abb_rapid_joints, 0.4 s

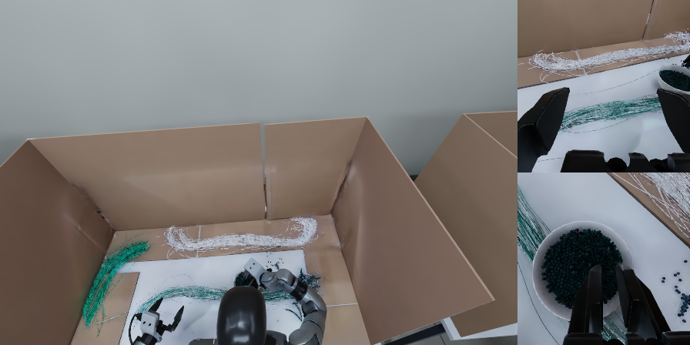R joints -56 -29 30 -17 72 77 -22, 282 4 82, 41 48 -77, 76 -65 0, 12. L joints 11 19 78 -40 -23 49 -82, 156 288 179, 91 -33 -26, -33 -94 4, 82. Camera -67 -36 1089, 68 0 -73, -2 -100 -2
T_ROB_R: MoveAbsJ [-56.0,-28.9,30.2,-17.4,71.6,77.1,-22.1], vmax, fine, tool0;
T_ROB_R: g_MoveTo 11.8;
T_ROB_L: MoveAbsJ [11.3,18.6,77.7,-39.8,-23.0,49.2,-81.8], vmax, fine, tool0;
T_ROB_L: g_MoveTo 81.8;

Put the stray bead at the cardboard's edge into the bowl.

T_ROB_R: MoveAbsJ [-56.9,-28.5,25.4,-7.7,72.9,75.1,-28.0], vmax, fine, tool0;
T_ROB_R: g_MoveTo 11.6;
